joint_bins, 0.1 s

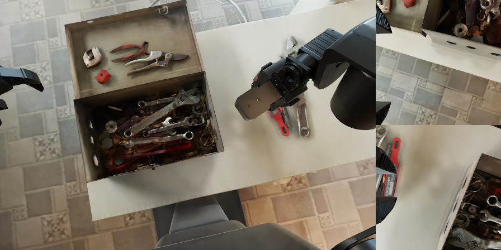R joints 50 -114 -47 -142 -18 45 67, 333 -239 222, 0 0 -100, 93 38 0, 34. L joints -88 58 -85 -67 -9 -65 -84, 468 373 221, 1 0 -100, -28 96 0, 93. Camera 227 -16 772, 14 -3 -99, -21 -98 0

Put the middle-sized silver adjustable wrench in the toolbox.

done
